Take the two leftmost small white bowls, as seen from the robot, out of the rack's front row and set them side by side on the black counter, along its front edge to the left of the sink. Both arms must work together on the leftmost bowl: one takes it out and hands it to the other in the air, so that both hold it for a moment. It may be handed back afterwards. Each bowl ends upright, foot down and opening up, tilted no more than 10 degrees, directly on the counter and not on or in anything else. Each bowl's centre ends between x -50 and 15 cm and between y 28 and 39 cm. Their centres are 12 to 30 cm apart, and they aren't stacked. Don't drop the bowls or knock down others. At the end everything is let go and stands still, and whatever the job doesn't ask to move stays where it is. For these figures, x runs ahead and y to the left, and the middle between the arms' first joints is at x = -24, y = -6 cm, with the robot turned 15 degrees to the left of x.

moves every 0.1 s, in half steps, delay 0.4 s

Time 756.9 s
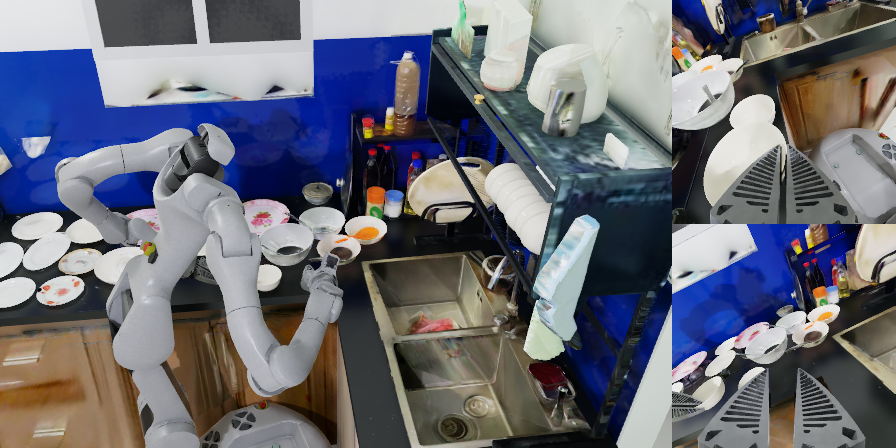C535 R488812639488542590592539494035e461767486 L408846667573567512493524403005e323715629

L499514508e504518495
L497516507
L498516506
L501514503
L504506501
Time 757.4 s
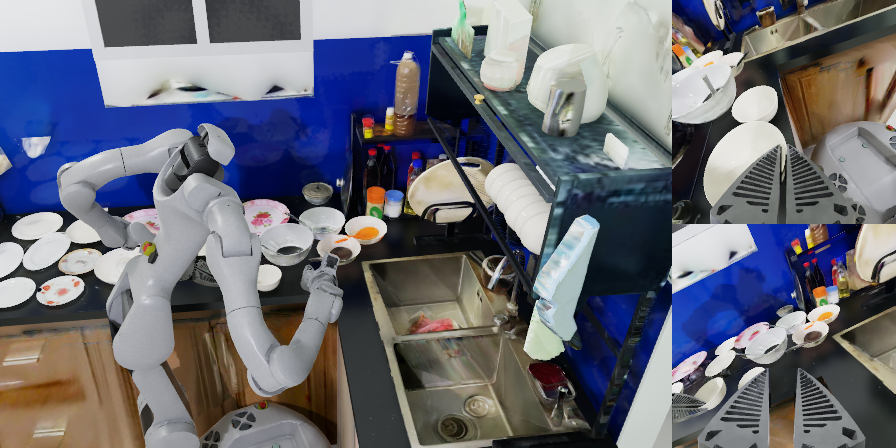C535 R488812639488542590592539494035e461767486 L405850670572568514493528404005e324719629

L504506500
L504508500
L504510500
L504510500
L505508498
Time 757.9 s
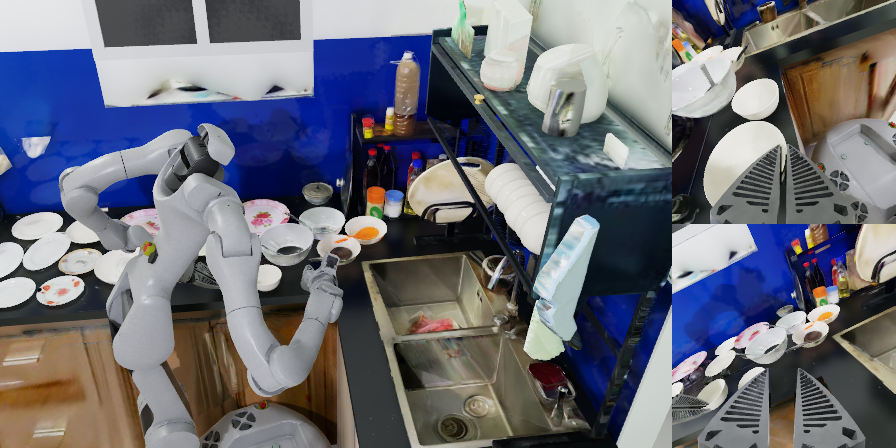C535 R488812639488542590592539494035e461767486 L404854671571569515494528404005e324722629

L507508498
L507508498
L508508497
L506506496
L506506496
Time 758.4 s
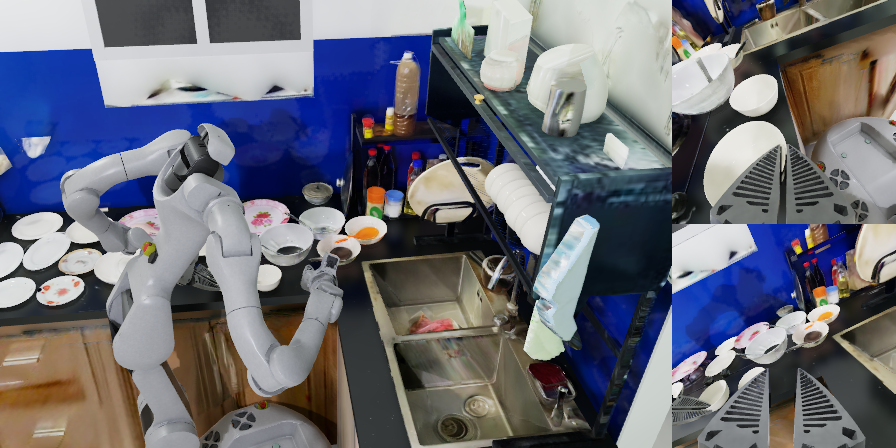C535 R488812639488542590592539494035e461767486 L404857671571569515493528404005e325724630

L508506497
L508508497
L507508498
L505506498
L508504497
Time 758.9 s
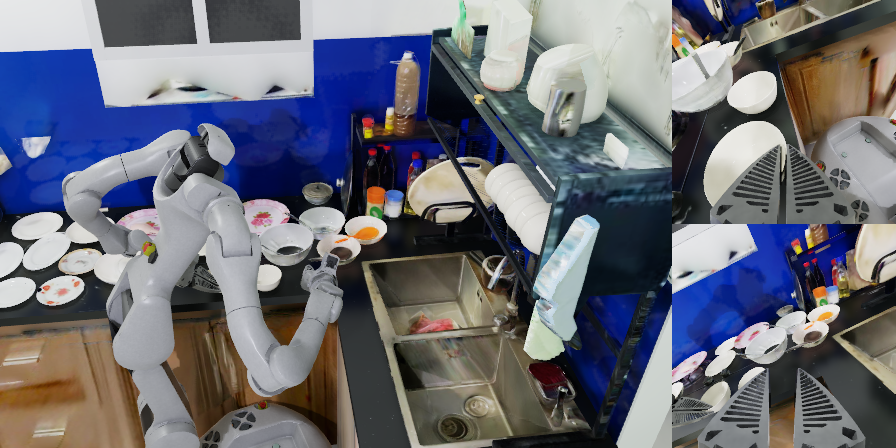C535 R488812639488542590592539494035e461767486 L404859671571569515493528404005e325726630

L506502496
L504502495
L502502494
L502502494
L504502495
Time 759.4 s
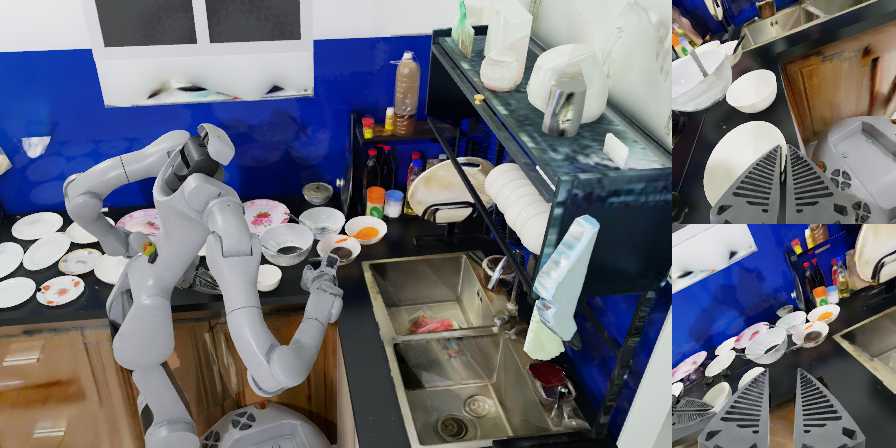C535 R488812639488542590592539494035e461767486 L404860672572568515493528404005e325728631

L502502494
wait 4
L500500500500500500531
L500498500500500500531
L494488500500500500522
L488480498
L477462498
L468446498
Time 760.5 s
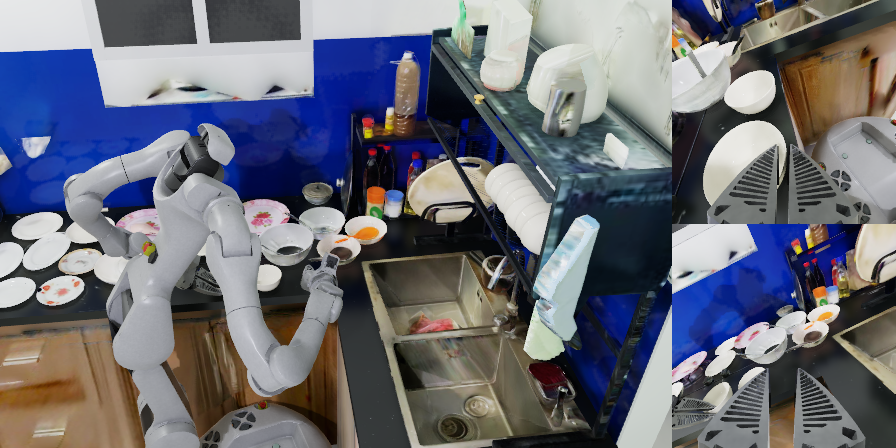C535 R488812639488542590592539494035e461767486 L404860671572568515493528404022e325728631

L463440496
L462438494
L465446495
L471456497
L485474501
